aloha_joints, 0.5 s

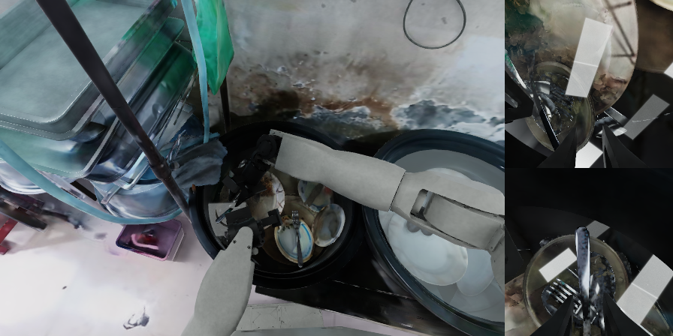R joints -48 -23 80 75 -9 3 70, 459 101 794, -45 52 -72, 75 66 1, 24. L joints -18 4 -23 -118 -98 39 78, 379 82 798, 37 7 -92, -88 -29 -38, 21. Torso joints -258. Base. Head -3 60. Camera 166 58 1511, 49 -2 -87, -3 -100 0
[-0.317, 0.074, -0.397, -2.057, -1.714, 0.684, 1.358, 0.24, -0.842, -0.405, 1.392, 1.309, -0.153, 0.052, 1.213, 0.27, -0.258, 0.000, 0.000, 0.000, -0.051, 1.048]

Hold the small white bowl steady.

[-0.317, 0.074, -0.392, -2.047, -1.698, 0.682, 1.337, 0.24, -0.841, -0.402, 1.392, 1.309, -0.151, 0.050, 1.213, 0.27, -0.258, 0.000, 0.000, 0.000, -0.051, 1.049]
